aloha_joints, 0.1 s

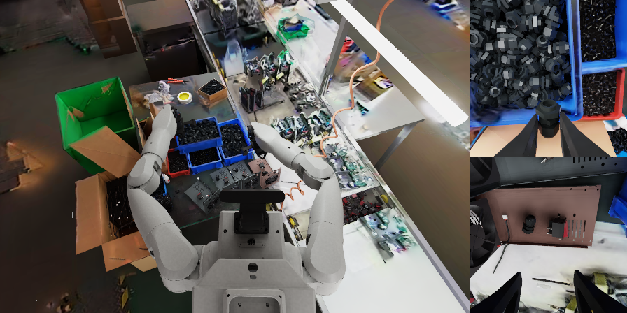R joints -73 -16 92 52 14 -15 87, 708 -75 143, -11 -20 -97, 91 38 -18, 49. L joints 73 36 -76 -41 -4 11 76, 795 384 214, 8 -9 -99, -99 -15 -7, 21. Camera -175 23 1475, 55 3 -84, 3 -100 -2
[1.274, 0.633, -1.330, -0.722, -0.077, 0.195, 1.335, 0.23, -1.278, -0.282, 1.597, 0.909, 0.245, -0.259, 1.516, 0.54]

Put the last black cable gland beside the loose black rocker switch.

[1.242, 0.735, -1.330, -0.928, -0.062, 0.278, 1.349, 0.00, -1.278, -0.282, 1.597, 0.909, 0.245, -0.259, 1.516, 0.56]
